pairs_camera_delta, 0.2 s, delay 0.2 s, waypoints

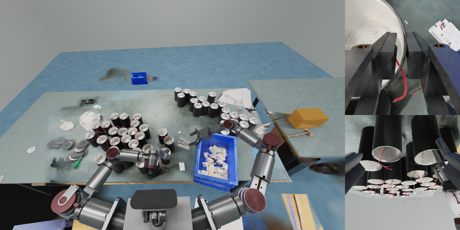R 139 206 1149, -67 41 62, -17 73 -67, 81. L -27 353 1200, 27 34 90, 79 45 -41, 9. Camera 1282, -2 -66 -75

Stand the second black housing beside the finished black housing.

R: position x=-1 y=+2 z=-1 rotation rx=-0.3 ry=-0.5 rz=+0.0 grip=+2 | L: position x=+1 y=+6 z=+6 rotation rx=+0.1 ry=+0.2 rz=+0.5 grip=+21
